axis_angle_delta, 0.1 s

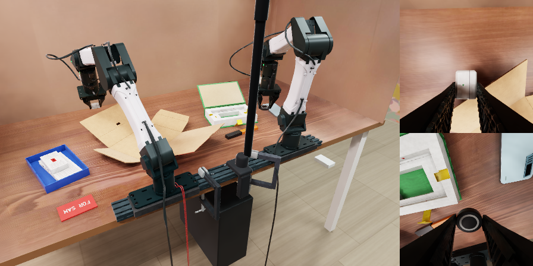R 227 -312 84, 5 -2 -100, -42 -91 0, 41. L 547 333 101, 39 -5 -92, -6 -100 3, 33. Camera -592 453 565, 76 -42 -49, -48 -88 0

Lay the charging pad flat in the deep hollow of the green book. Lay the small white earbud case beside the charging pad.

right position: 3.2 2.2 1.3; rotation: -0.21 -0.62 0.75 3.9; gripper: 0.0
left position: -0.2 -2.9 3.9; rotation: 0.38 -0.90 0.21 3.3; gripper: 0.0
